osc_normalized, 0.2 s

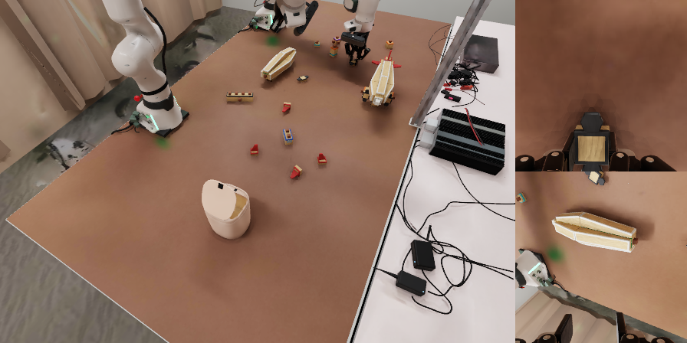R 353 -151 350, -49 47 -74, -9 -87 -49, 44. L 589 313 15, 0 0 -100, -98 21 0, 32. Camera 861 -1146 848, -33 52 -78, 87 50 -3

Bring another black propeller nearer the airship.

[0.000, 0.000, 0.000, 0.000, 0.000, 0.000, 0.00, 0.002, 0.000, 0.001, 0.000, 0.000, 0.000, 0.99]
